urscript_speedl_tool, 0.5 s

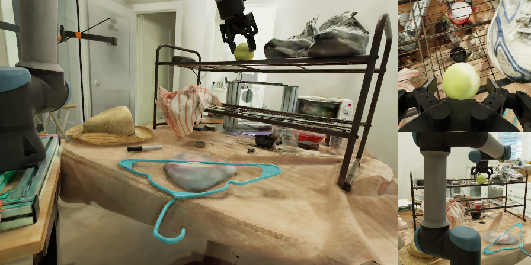R 134 -119 715, 44 87 23, 46 1 -89, 85. Camera 232, 2 23 97, 100 -8 0

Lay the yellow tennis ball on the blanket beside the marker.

speedl(in_tool([0.002, 0.001, 0.004, 0.00, 0.00, 0.00]), a=5)
rq_move(0)
